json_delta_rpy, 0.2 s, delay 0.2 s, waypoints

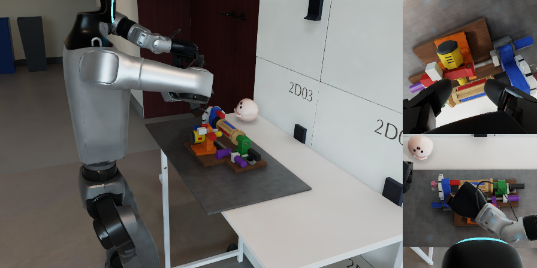R 280 42 140, 31 -1 -95, 32 94 9, 38, tips -16 61 128, -17 107 125, -50 44 59. L 320 214 199, 16 -5 -99, 95 -25 17, 0, tips 5 81 118, 7 87 124, 46 41 54. Camera -90 -920 514, 34 85 -40, 93 -37 1

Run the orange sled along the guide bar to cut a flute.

{"right": {"position": {"x": -27.0, "y": -16.3, "z": -7.3}, "rotation": {"roll": -7.7, "pitch": -13.1, "yaw": 10.1}, "grip": 0.66, "thumb": {"thumb_x": -1.1, "thumb_y": -6.7, "thumb_z": 0.7}, "index": {"index_x": -1.5, "index_y": 5.6, "index_z": 0.7}, "middle": {"middle_x": 0.0, "middle_y": 0.0, "middle_z": -0.2}}, "left": {"position": {"x": 0.4, "y": -0.4, "z": -0.5}, "rotation": {"roll": 0.1, "pitch": 0.1, "yaw": 0.2}, "thumb": {"thumb_x": 0.0, "thumb_y": 0.1, "thumb_z": -0.1}, "index": {"index_x": 0.0, "index_y": 0.1, "index_z": 0.1}, "middle": {"middle_x": 0.0, "middle_y": 0.0, "middle_z": -0.1}}}
